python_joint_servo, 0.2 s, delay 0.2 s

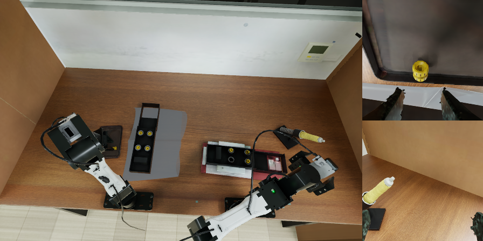R joints -61 11 22 -23 -1 0, 114 -443 246, 49 -85 -21, -86 -50 1, 93. L joints 43 105 61 -58 25 -58, 236 375 45, 16 -45 -88, 96 27 4, 37. Camera -145 38 925, 52 1 -85, 5 -100 2
right.servo_j([-1.066, 0.194, 0.377, -0.403, -0.015, -0.004])
right.gripper.move(0.093)
left.servo_j([0.758, 1.839, 1.066, -1.017, 0.441, -1.016])
left.gripper.move(0.037)

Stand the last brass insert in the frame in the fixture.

right.gripper.move(0.094)
left.servo_j([0.756, 1.942, 1.072, -0.967, 0.412, -1.016])
